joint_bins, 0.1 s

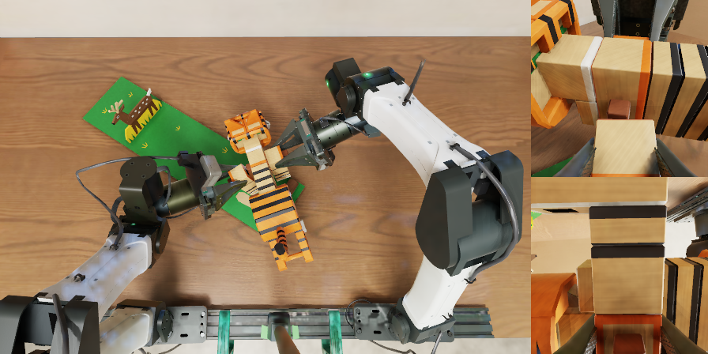R joints 19 117 90 -68 -66 92, 311 4 190, -29 86 -41, -96 -28 10, 31. L joints -6 78 20 36 60 13, 278 83 169, 39 -90 -20, -90 -42 12, 31. Camera 65 33 784, 33 -1 -95, -1 -100 0

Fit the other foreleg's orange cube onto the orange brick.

128 129 129 126 128 127 0 128 128 128 128 128 128 0
